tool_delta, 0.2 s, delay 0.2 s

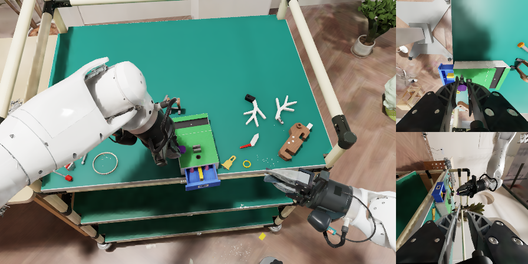R 161 637 268, -92 -3 38, 5 -100 4, 22. L -41 645 338, 40 92 5, -16 1 99, 17. Camera 746, 1 86 51, 100 -1 0

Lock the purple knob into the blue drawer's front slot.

R459518511500497503499 L447499506498499495483
